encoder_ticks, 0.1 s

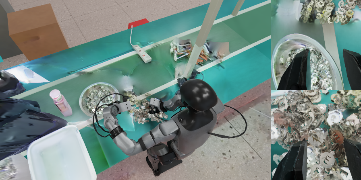R joints -37 -14 49 -16 49 58 -26, 239 80 37, 45 57 -69, 79 -61 1, 40. L joints -5 82 17 8 -13 -25 -72, 276 267 178, 45 -47 -76, -83 10 -55, 36. Camera -172 379 1050, 49 -23 -84, -43 -90 0
1623,1890,2605,1865,2601,2710,1753,40,1989,2980,2245,2143,1903,1768,1229,36

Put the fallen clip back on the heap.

1622,1887,2487,1743,2742,2865,1650,50,1989,2980,2245,2143,1903,1768,1229,36
